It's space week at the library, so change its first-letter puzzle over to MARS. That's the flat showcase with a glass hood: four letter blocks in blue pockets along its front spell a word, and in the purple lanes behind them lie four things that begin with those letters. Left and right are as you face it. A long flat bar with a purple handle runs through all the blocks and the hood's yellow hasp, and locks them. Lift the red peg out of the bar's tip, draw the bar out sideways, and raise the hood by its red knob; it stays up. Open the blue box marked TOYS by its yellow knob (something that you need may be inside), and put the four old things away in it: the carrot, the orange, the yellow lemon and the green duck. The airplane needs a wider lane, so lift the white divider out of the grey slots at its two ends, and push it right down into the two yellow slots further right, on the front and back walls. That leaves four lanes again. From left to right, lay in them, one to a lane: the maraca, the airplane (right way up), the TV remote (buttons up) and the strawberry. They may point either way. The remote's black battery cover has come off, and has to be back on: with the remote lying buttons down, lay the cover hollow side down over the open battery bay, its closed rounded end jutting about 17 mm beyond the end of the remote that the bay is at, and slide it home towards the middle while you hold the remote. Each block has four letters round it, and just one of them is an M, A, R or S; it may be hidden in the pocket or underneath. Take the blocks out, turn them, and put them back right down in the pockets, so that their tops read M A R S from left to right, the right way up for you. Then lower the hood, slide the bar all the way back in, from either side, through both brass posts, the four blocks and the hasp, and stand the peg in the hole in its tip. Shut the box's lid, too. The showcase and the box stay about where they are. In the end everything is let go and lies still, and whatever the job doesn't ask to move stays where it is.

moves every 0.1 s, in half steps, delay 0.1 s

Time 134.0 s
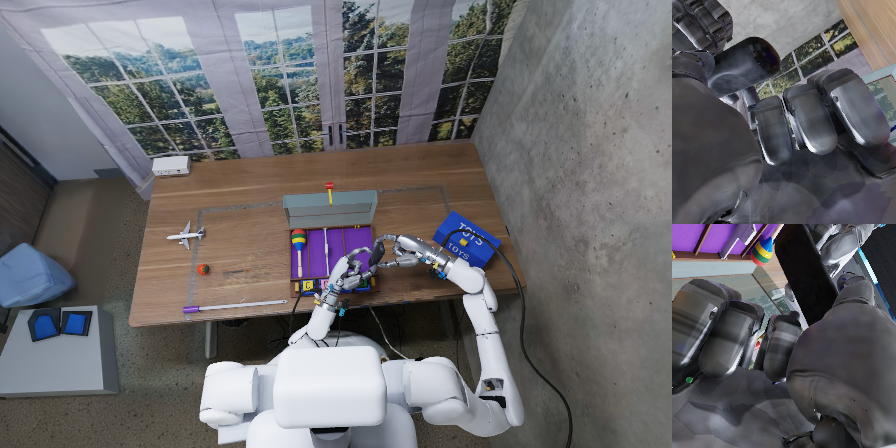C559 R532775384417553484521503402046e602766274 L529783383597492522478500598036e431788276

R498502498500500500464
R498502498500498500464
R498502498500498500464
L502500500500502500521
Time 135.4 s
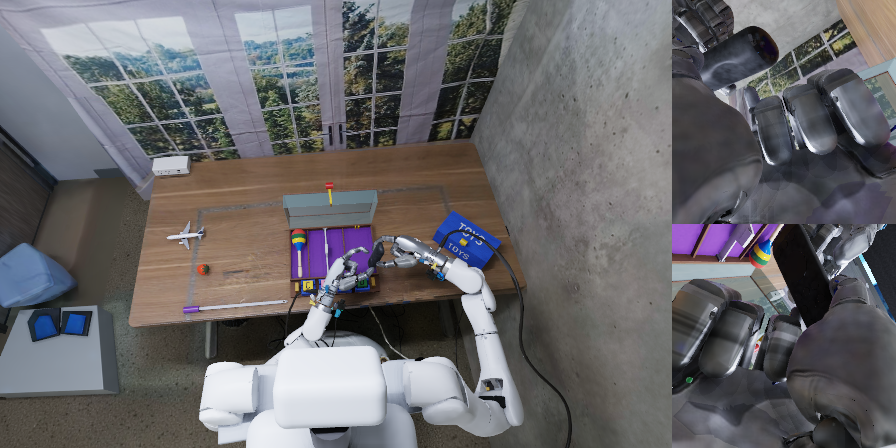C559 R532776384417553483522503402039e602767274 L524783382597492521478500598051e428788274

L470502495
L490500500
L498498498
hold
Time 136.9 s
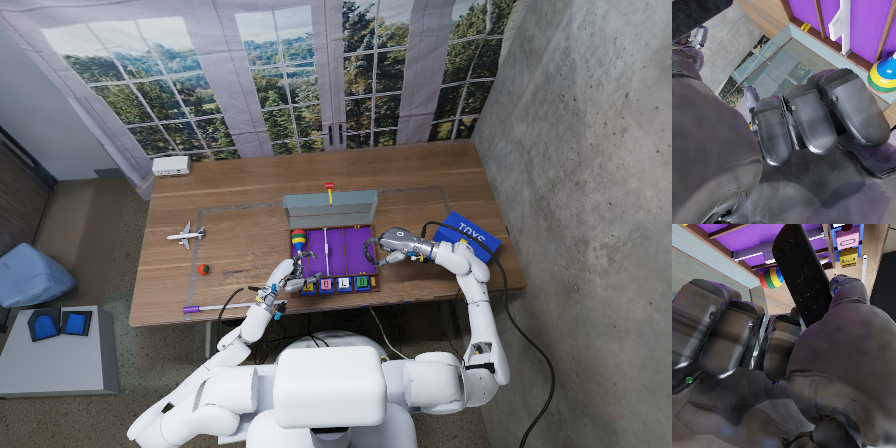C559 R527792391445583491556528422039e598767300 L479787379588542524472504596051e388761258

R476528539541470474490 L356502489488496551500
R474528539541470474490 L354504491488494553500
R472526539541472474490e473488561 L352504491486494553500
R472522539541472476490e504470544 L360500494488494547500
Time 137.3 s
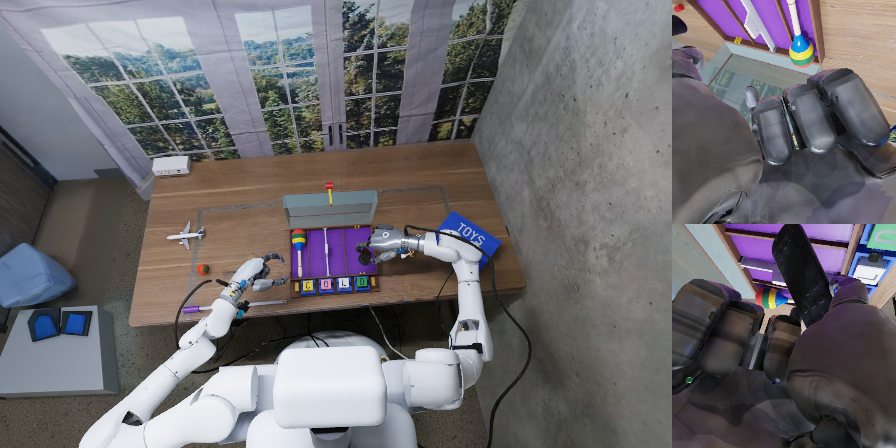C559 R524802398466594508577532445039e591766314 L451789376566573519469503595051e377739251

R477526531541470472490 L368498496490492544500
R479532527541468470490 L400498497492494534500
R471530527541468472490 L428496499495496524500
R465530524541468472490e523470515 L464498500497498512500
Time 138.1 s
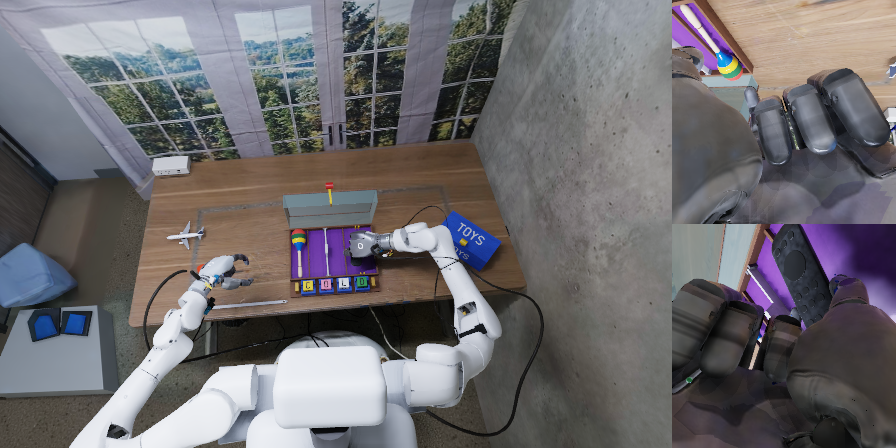C559 R517818412493584554599510496039e595757323 L426790375540591515465500594051e376731245

R480524507523480483490
R488512501510488490490e506490506
R492502498
R498496502
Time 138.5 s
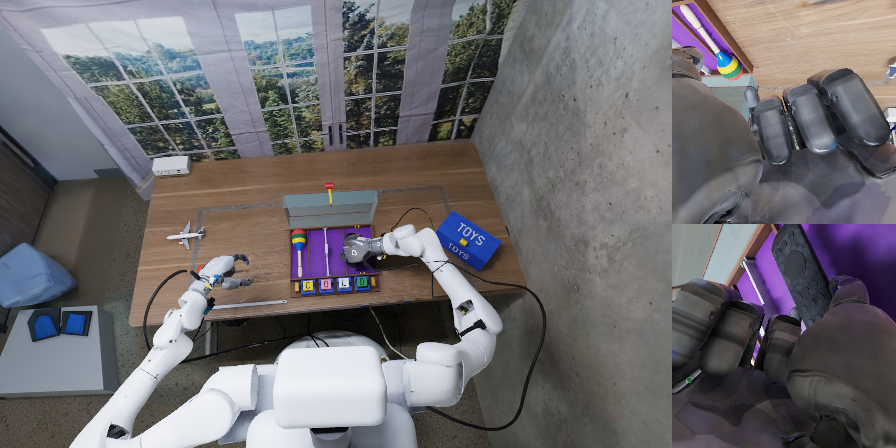C559 R514823413495577563600500508039e595756324 L426790375540591515465500594051e376731245

hold
hold
R496498500
hold
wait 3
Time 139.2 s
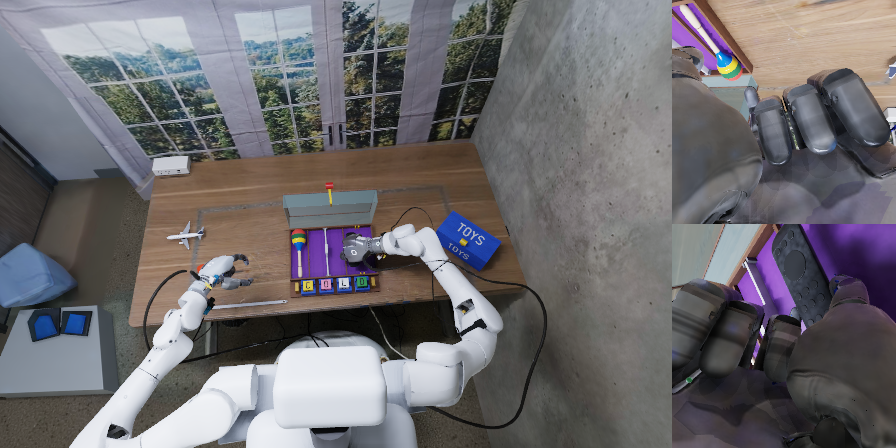C559 R514822413495577563600499508039e595756324 L426790375540591515465500594051e376731245

hold
R500516498502502506490
R502530494504502510490
R510544490
R512546493
R504526496498502500515
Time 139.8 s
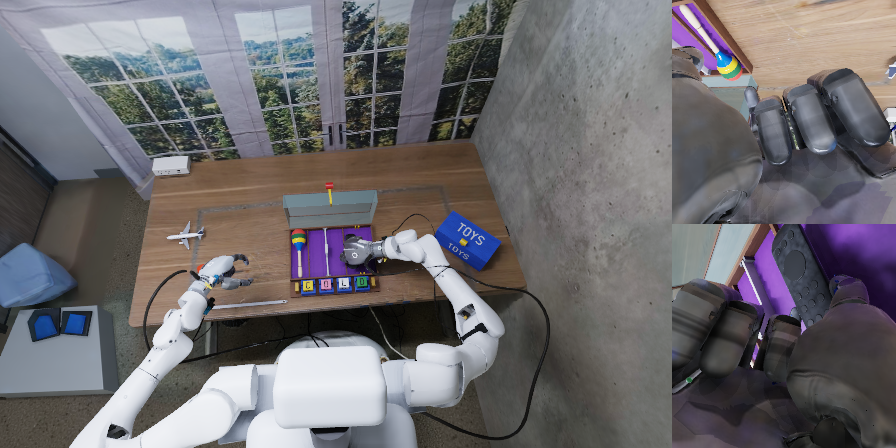C559 R514827413492575565600504508039e596757321 L425790375540591515465500594051e376731245

R500512496498500500515
R498504498500500500512
R500504500
hold
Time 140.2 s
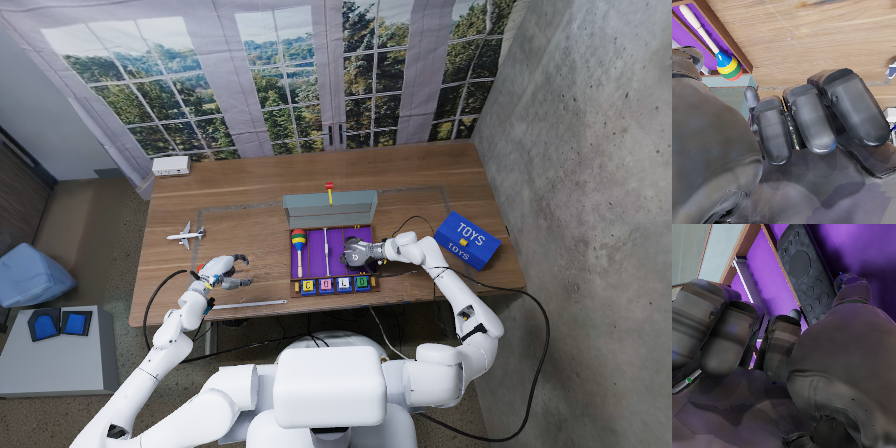C559 R514829413492575565600504508048e596758321 L425790375540591515465500594051e376730246

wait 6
R502476500 L485508513498502506500
R502450500 L469514525497502514500
R488438501500498502500 L442522549497504524496
R476440505 L425528565493508530500
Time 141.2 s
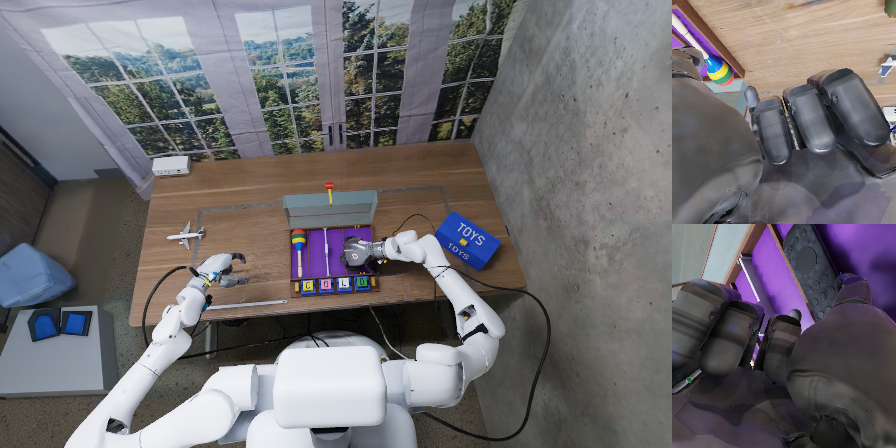C559 R514824412492576564600504507048e596757322 L421792378533593512466500594051e374729250

R442464499500494504486 L408534578492510536495
R410482496500488506486 L402538584492510540500
R410496490500488506487 L400542584490508540495
R422498490498492506493 L400542584490508540500
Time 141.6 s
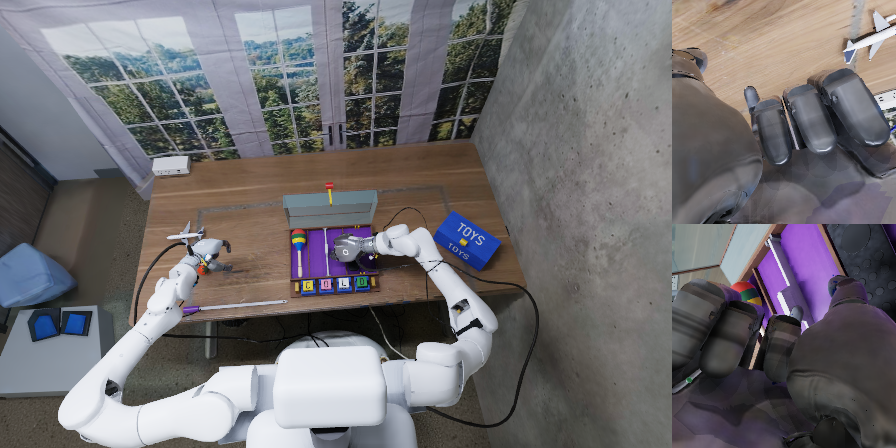C559 R502819411488576563599506512034e592758326 L403800393509599505473498596045e370724268

R458498496 L398542581490508542495
R484498499e498494510 L394542581490508542500
Re506492506 L390546595490510546495e514622583
R504500502 L376550621488514551500e529640609
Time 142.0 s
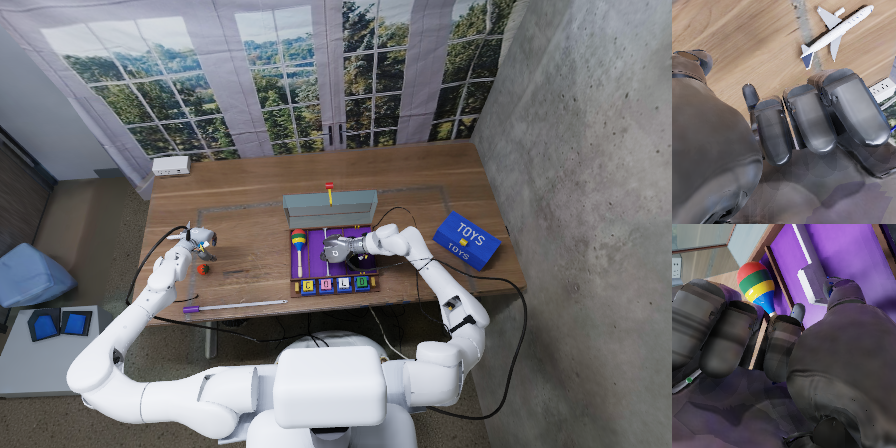C559 R494818410484577562599509514028e588758328 L386807404487599499477497597037e370723284

R504500502 L382554637485516555500e542632636
L393554645483518557500e553608659
L420542631486518549495e551572650
L443526610488514538495e544538628
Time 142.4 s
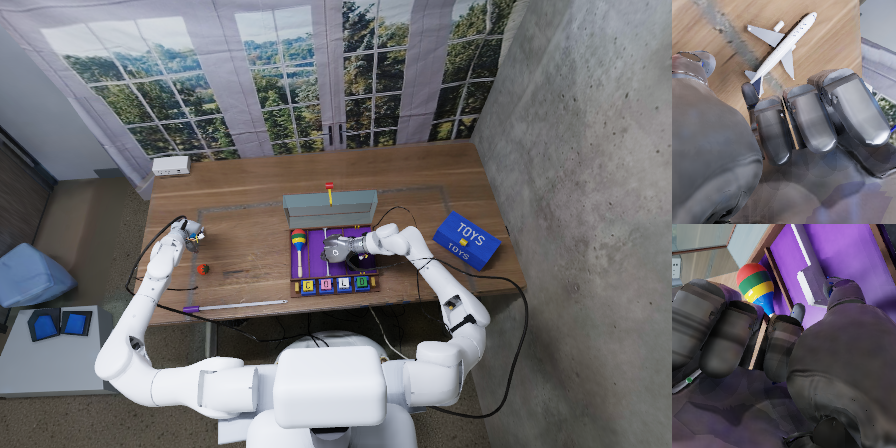C559 R495818411485577563599508514028e588758329 L365816417461592495483498599033e373740295

L479504563495506516500
L493492522
L498496504
hold
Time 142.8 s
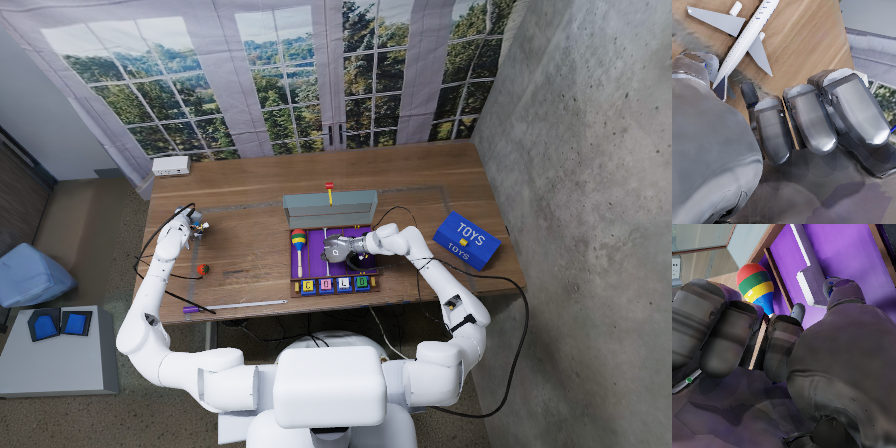C559 R495818411485577562599508514028e589758329 L360819428450587494487500599030e378744309

hold
hold
hold
R488510509 L492514510
R473520517 L483528519
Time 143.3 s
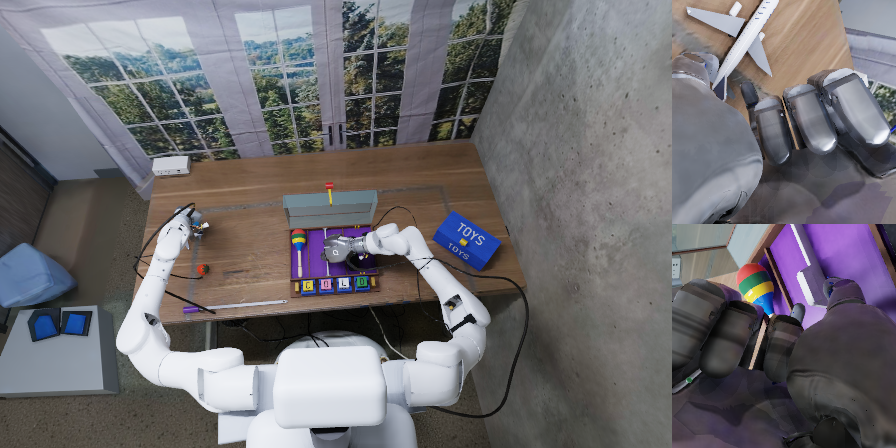C559 R495819411485577562599508514028e588758329 L360819428450586494487500599029e379744310

R465526516 L475542525
R467528515 L471548529
R480530509 L479544519
R490528502 L490536508
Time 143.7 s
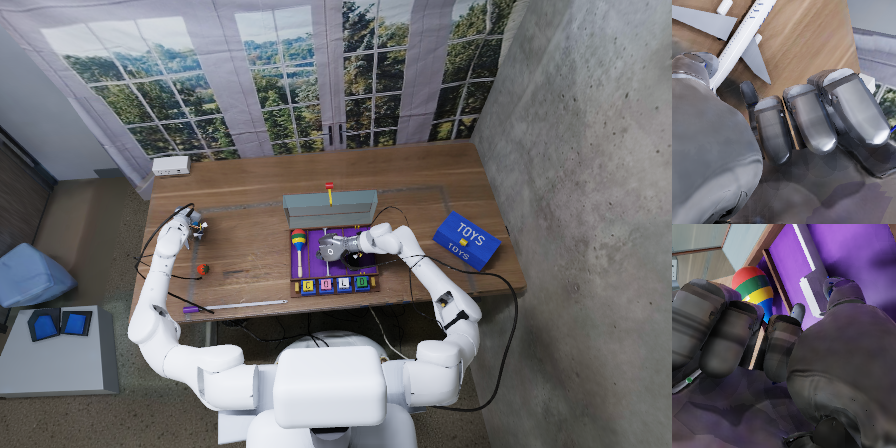C559 R490824414485577563599508514028e583759332 L356827433450586494488500599029e383746316

R496516498 L496530504
R498508498 L498528500
R496502498 L498516500
R496502498 L498504500
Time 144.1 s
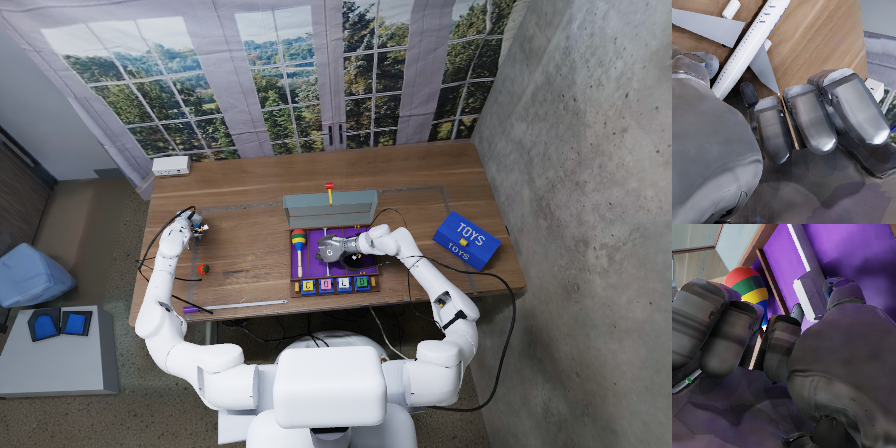C559 R490827415485577562599508514028e582759332 L355833434450587494487500599029e385748319

R496502498500498500472 L500498502500500500471
R496502498500498500472 L500500502500500500471
L500500500500500500490
L500500500500500500490
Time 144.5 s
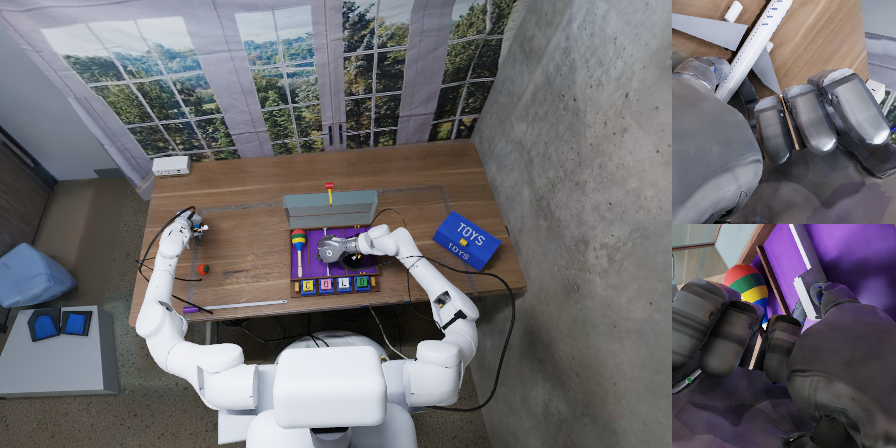C559 R489827414484577562599509515007e582759332 L354833434450587493487500599013e386748319

L500500500500500500490
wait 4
R500486500 L502476500
R500474500 L502452500
R500458502 L512442501502508500490
R500450502 L524448495502514500490
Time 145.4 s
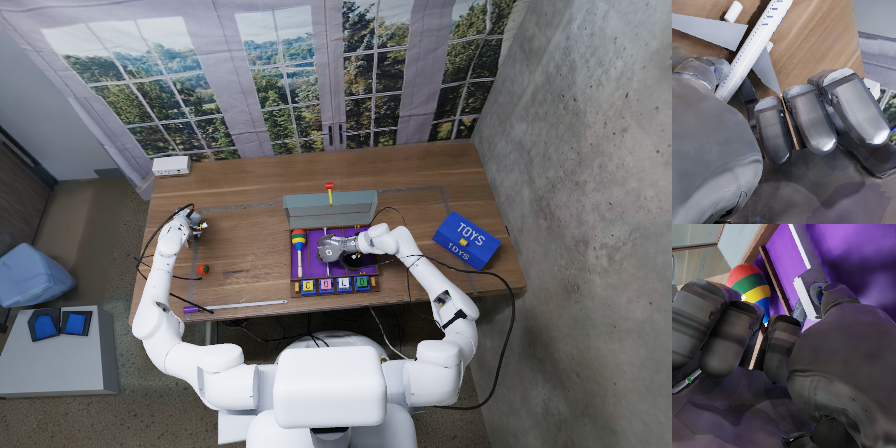C559 R489824414485577562599508515007e582759332 L355828433450587493488501599013e384746317

R508450504 L557466481500528500490
R516452505 L581478472500540500490
R548468508 L610486463500552500490
R574482511 L624486456500560500490
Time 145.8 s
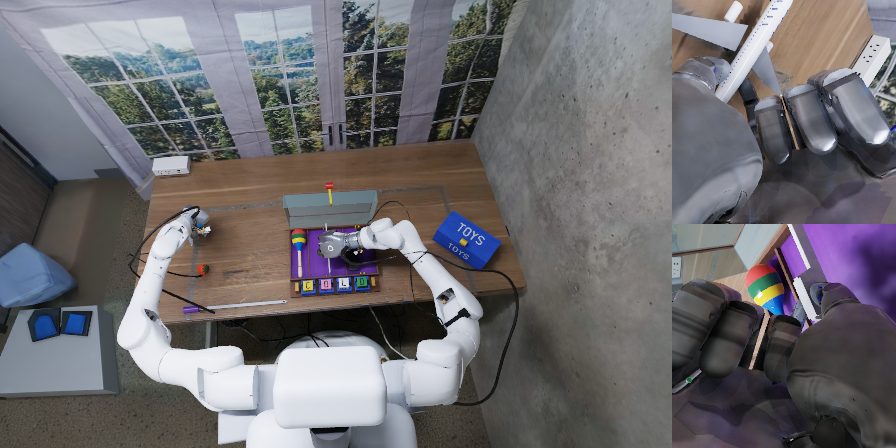C559 R491816414484577562598508515007e585756333 L368821430450587505510500599013e378742310

R605494515 L630484452500562500490
R622498514 L628482452500562500490
R614502511 L630482452500564500490
R596504510e547466480 L632482452498564500490
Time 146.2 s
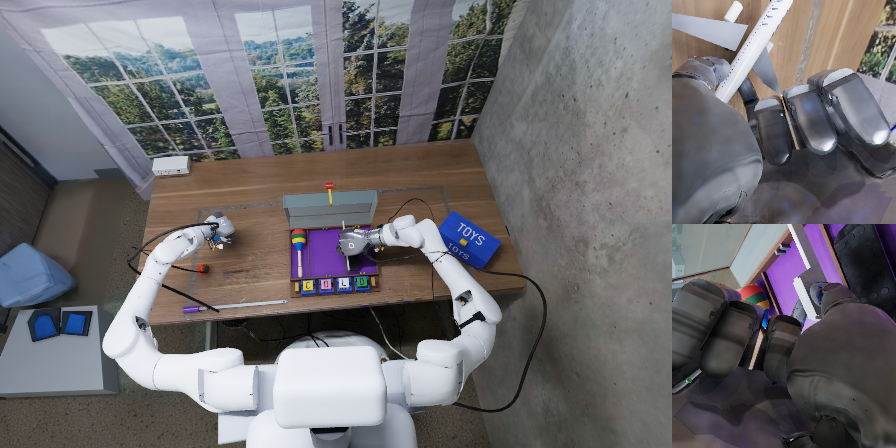C559 R513815416483577562598509516007e596751329 L397817419459586529557500582013e374737305

R556514505e527478489 L632478456500562500490
R530524503 L632474460502562500490
R510518498 L634474460500562498490
R504506498 L636474460500562498490
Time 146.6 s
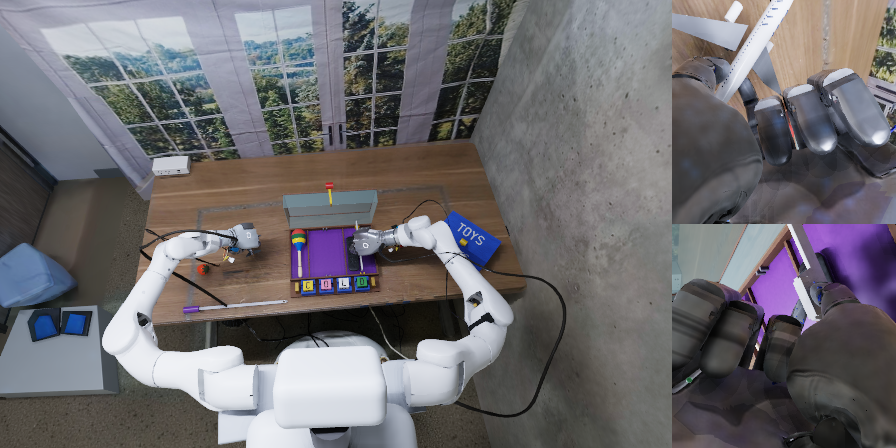C559 R520818417484577562599508515007e600748327 L419815411472586542584501554013e375736308

L624474466502558498490
L614474467500552498490
L585480478500538500490
L563482485502528500490
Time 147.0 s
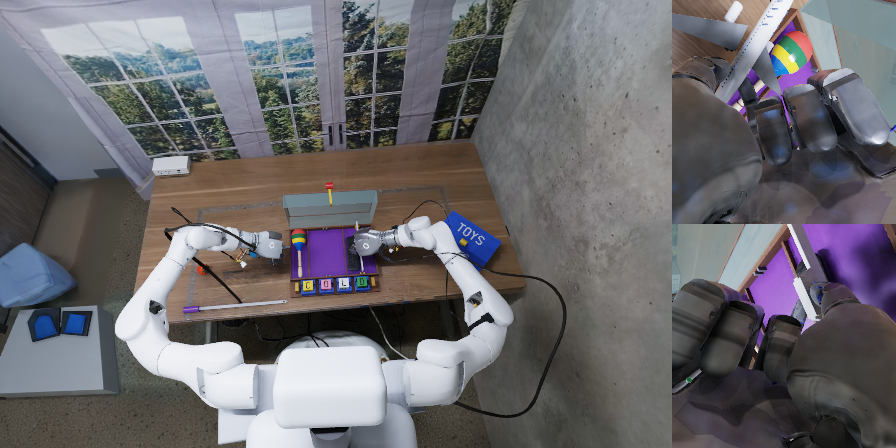C559 R521818417484577562599508515007e600748327 L442811403491587549598501518013e379738316

L530490493502514500490
L514494499
hold
hold
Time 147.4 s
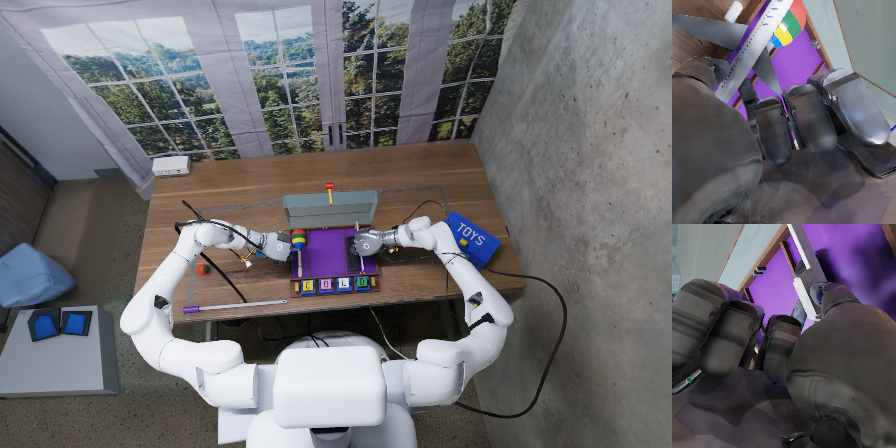C559 R521818417484577562599508515007e600748326 L448810401495586550600501509013e380738319

R500510500506502496496
R502520502510504494496
R500524496506502496496
R502522496
R502514498
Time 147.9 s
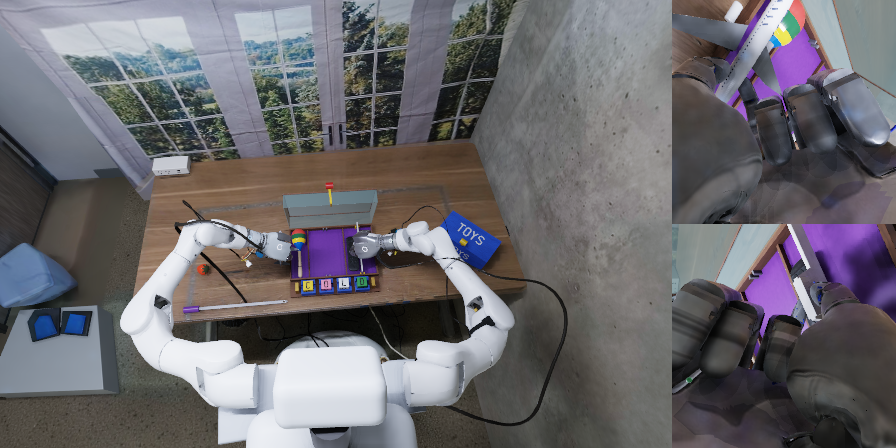C559 R521821417487574566599505514007e601750324 L448810402495586550600501509013e380738319

R502514494
R500514494
R502514494496500498496
R502516498494500498496
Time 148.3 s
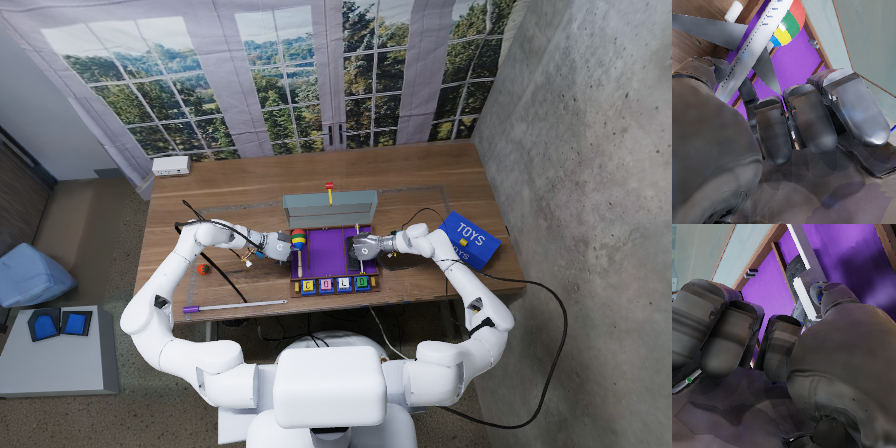C559 R521823417487574566599505514007e600750324 L448809402495586550600501509013e380738319

R500518502492500500496
R500524502494500500496
R500526502494500498496
R498518502
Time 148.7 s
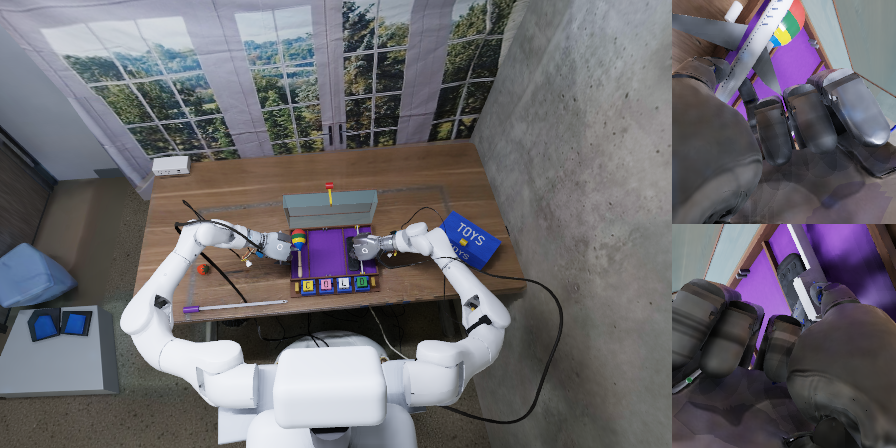C559 R521827417487577563599506513007e598751326 L448809402495586550600501509013e380738319

R500508500
R500506498
R500508496
R500508496
R500506496
R500506496
R500506498
R500506498
R500506496
R500506496
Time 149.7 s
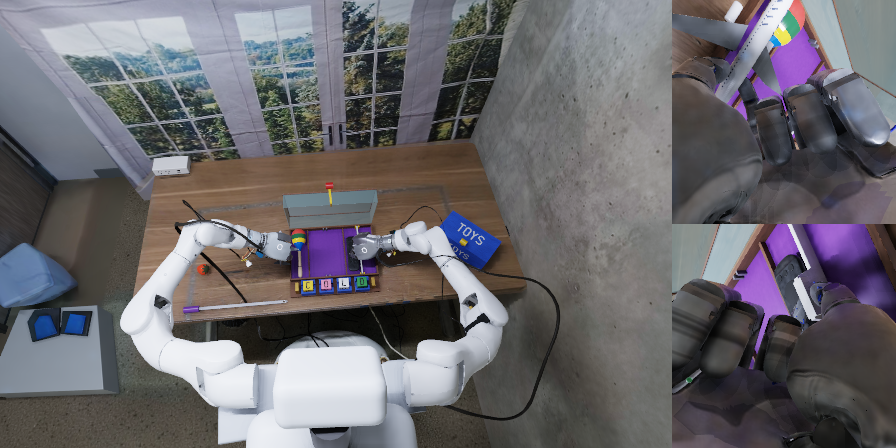C559 R521827417487577562599505513007e598751327 L448809402495586550600501509013e381739320

R500506498
R500506498
R500506496500500500521 L524500503
R500506496500500500521 L546500506
R500506496500500500512 L586500510
L607500515
L623506518e553518558
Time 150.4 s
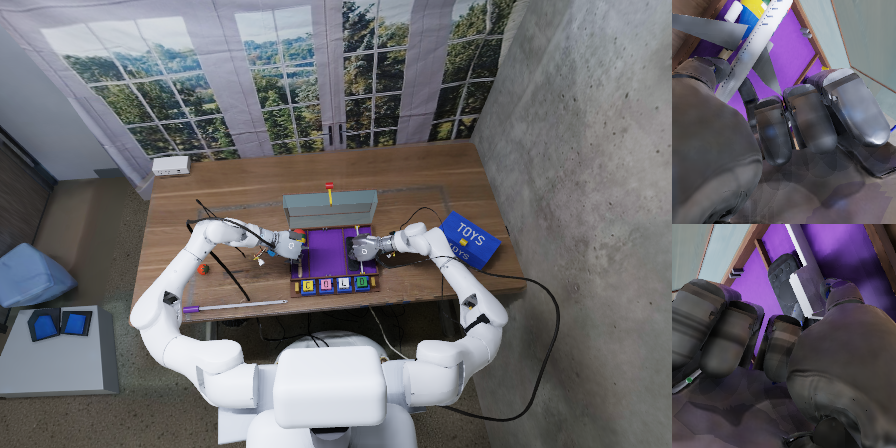C559 R521828417488577562599505513022e598751327 L464809403495586550600500509013e387742326

L619514519e557514559
R502476502 L595540514
R502454502 L578558510
R510442500498508506500 L548564506
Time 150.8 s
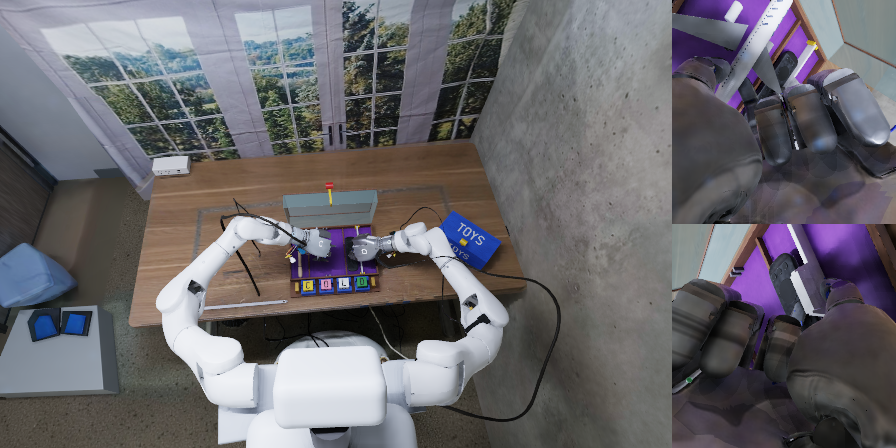C559 R521826416488578562599505513022e598751326 L483813407496586551600500508013e396746334

R518444497494518510500 L536560502
R537460486485532515500 L514538499
R547468476479542521500 L502516496
R559476471475546523500 L496504500
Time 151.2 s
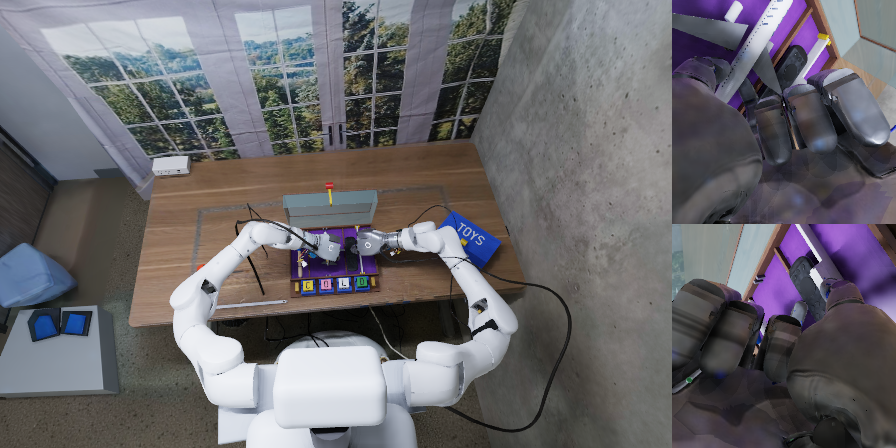C559 R525815414490582556598518491022e604750319 L490822407495586550600500508013e402750336

R561478469475548525500 L496504502
R562480467475548525500 L496504502
R562482465475548523500 L498504500
R560482465475548523500e540476416
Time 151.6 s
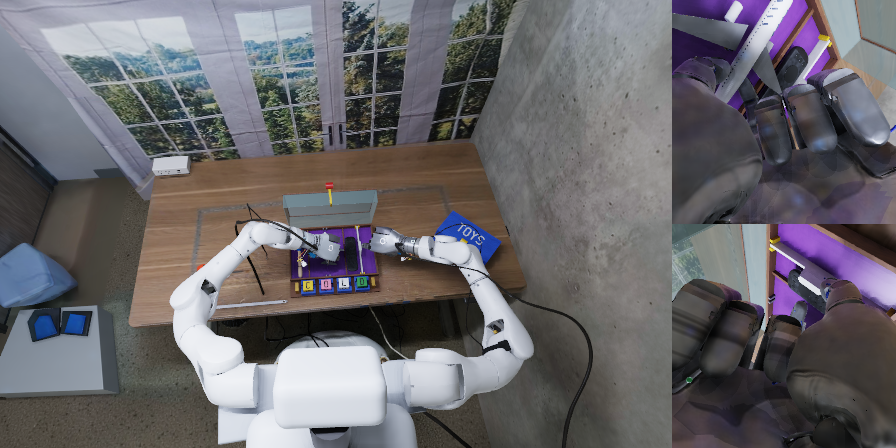C559 R534809409490589545586530459022e610750307 L490822408495586550600500509012e402750336

R558482463475548523500e540468416
R560486461473548523500
R558486459473546523500
R556486458473546523500
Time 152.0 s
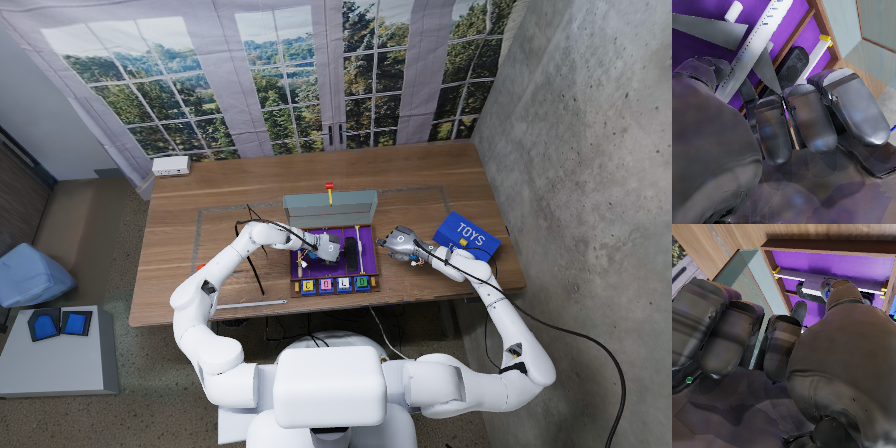C559 R545803403486594532560534427022e616746290 L490823407495586550600500509012e402750336

R554484458475548525500
R552480460475548527500
R550478460473548527500
R552474464475548527500
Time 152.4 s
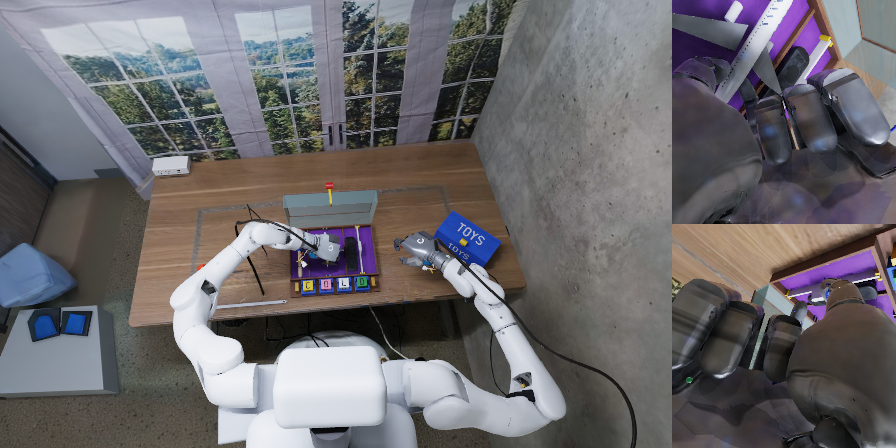C559 R555798396478595520526525407022e616747273 L490823407495586550600500509012e402750336

R550470466477548527500
R550470466477548525500
R545468468479546525500
R535472476483538521500
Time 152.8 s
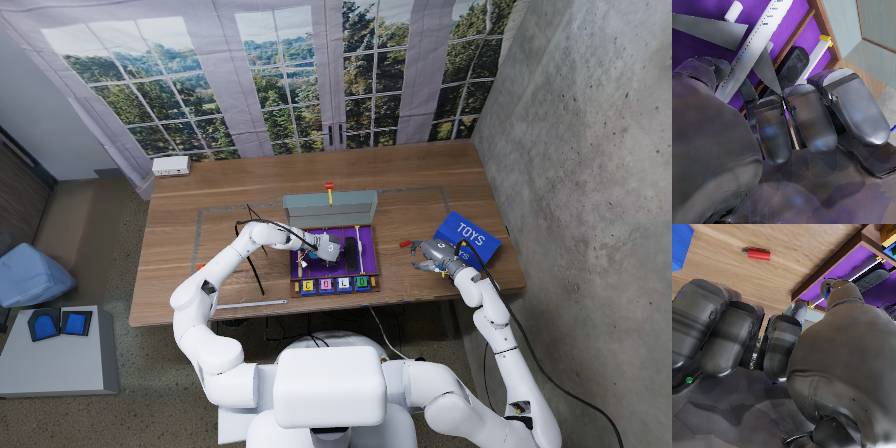C559 R566792389464593512485507401022e611751258 L490823407495586550600500509012e402750336

R529478483487528515500
R512486491494514508500
R504492498
hold
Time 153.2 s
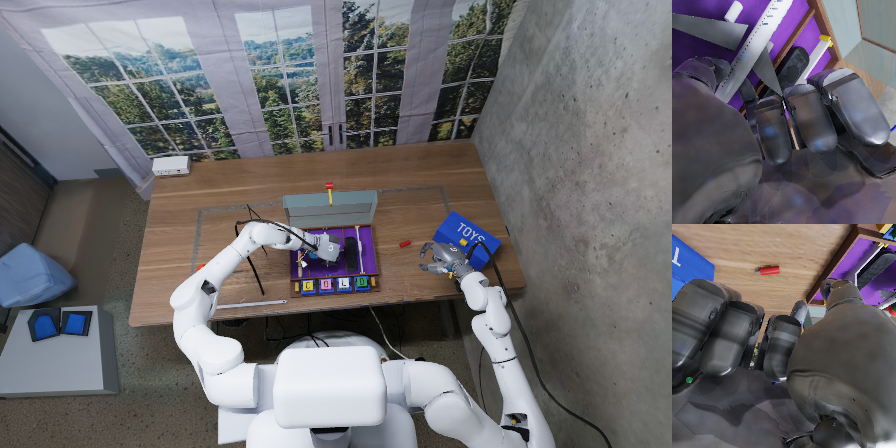C559 R570790387460591511472500404022e609753254 L490823407495586550600500509012e402750336

hold
hold
L498510500500502496490
L496522498502504492490
L494532496500502494490
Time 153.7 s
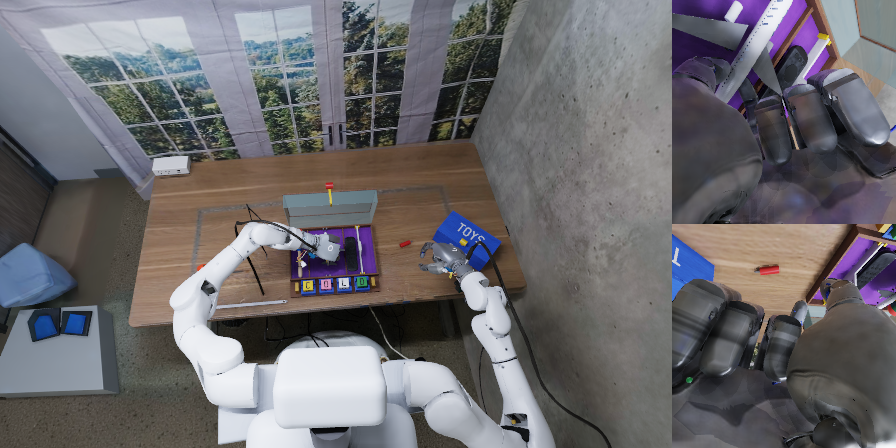C559 R570790387460591511472499404022e609753254 L490823408498586551600498508012e402751336

L496534494
L500528496
L504526498
L504516498500500500515
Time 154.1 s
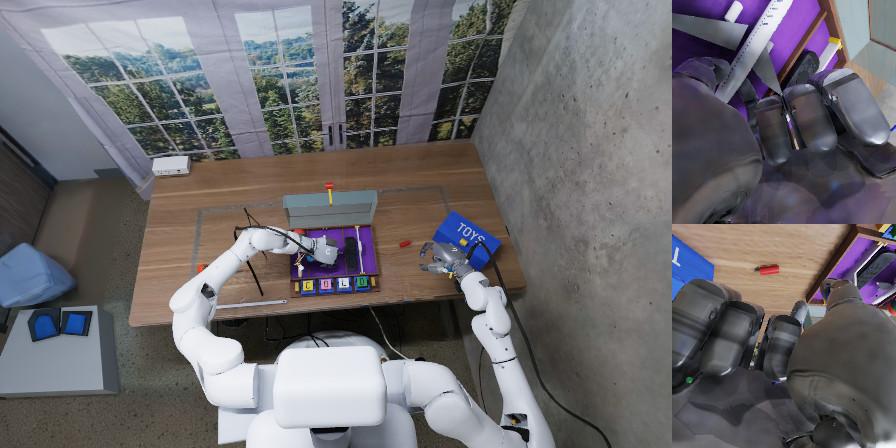C559 R570790387459591511472499404022e609753254 L489829408499586551600497507012e402752334

L502506496498500500515
L502500498500500500510
hold
hold
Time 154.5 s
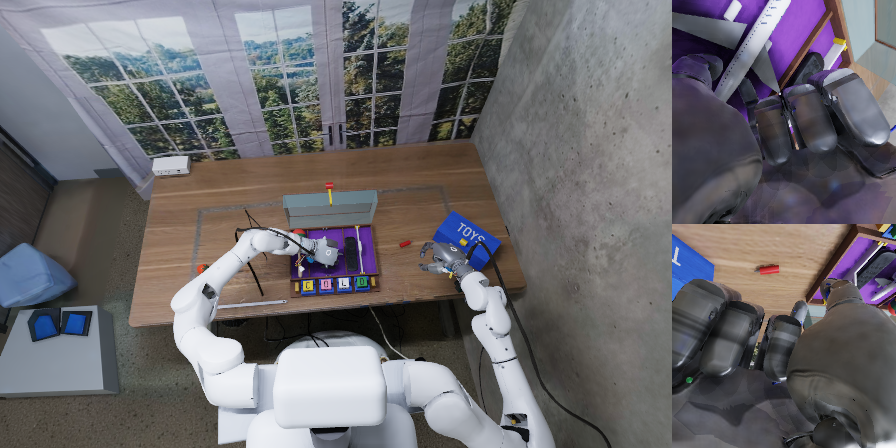C559 R570790387459591511472500404022e609753254 L489831408499586551600497508022e402753334

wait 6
L500476502
L500452504
L491436514502498500500
L481438515502494500500
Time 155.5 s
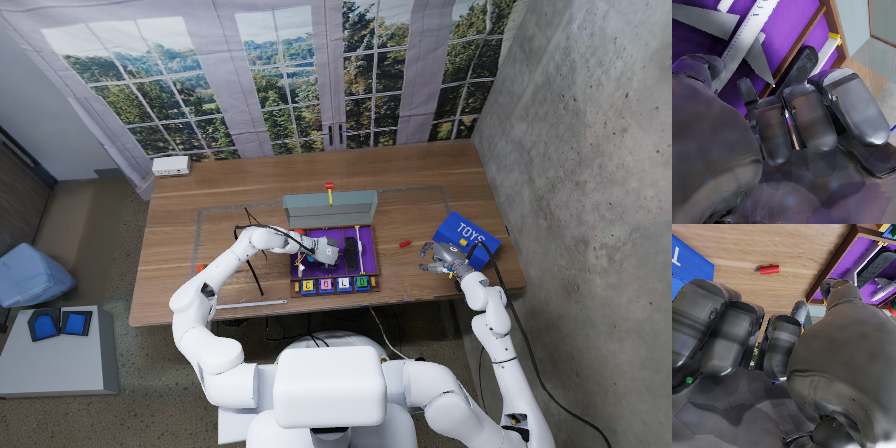C559 R570790387459591511472500404022e609753254 L489826407499586550600497507022e401751334

L452460506504480502500
L428480499506470504500
L395500485504460506508
L379502478504450506508
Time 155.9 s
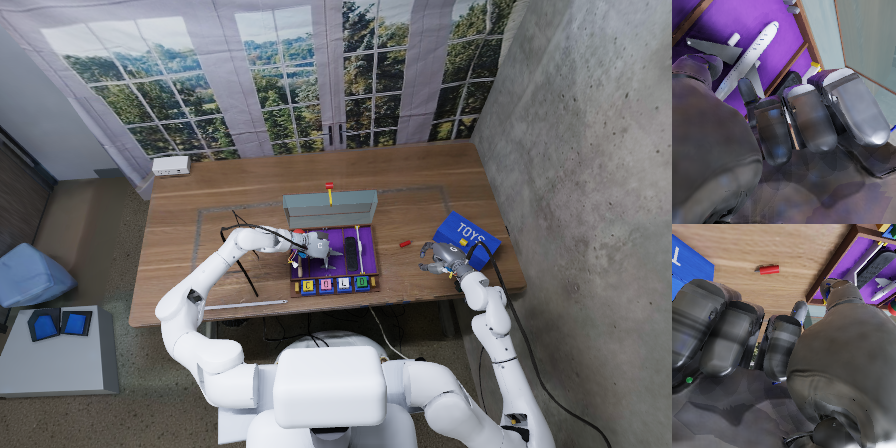C559 R570790387459591511472500404022e609753254 L475818407486585551596499528026e391749324

L367504478506446508508
L369504474506446508506
L369504472504446508508
L369502472504444508506
